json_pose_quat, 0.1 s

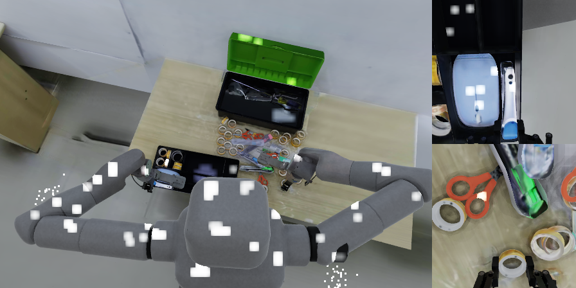R 244 -247 16, 1 1 -100, 86 -50 0, 33. L 236 302 47, 0 0 -100, -98 18 0, 20. Camera -9 24 1211, 33 2 -94, 1 -100 -2
{"right": {"position": [0.244, -0.247, 0.016], "rotation": [0.001, -0.867, -0.498, -0.004], "gripper": 0.033}, "left": {"position": [0.236, 0.302, 0.047], "rotation": [0.001, -0.639, 0.769, -0.001], "gripper": 0.020}}

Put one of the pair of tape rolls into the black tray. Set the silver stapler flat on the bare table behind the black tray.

{"right": {"position": [0.243, -0.247, 0.039], "gripper": 0.020}, "left": {"position": [0.236, 0.301, 0.047], "gripper": 0.018}}
